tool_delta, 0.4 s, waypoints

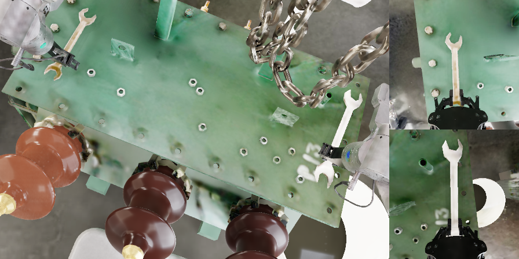R 415 815 221, 13 96 23, 89 -1 -46, 16. L -169 816 416, 10 97 23, 92 0 -39, 15. Camera 849, 14 94 31, 99 -14 0

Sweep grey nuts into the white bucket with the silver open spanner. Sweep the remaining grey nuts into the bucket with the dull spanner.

R447478486499499505484 L482516495501500493485
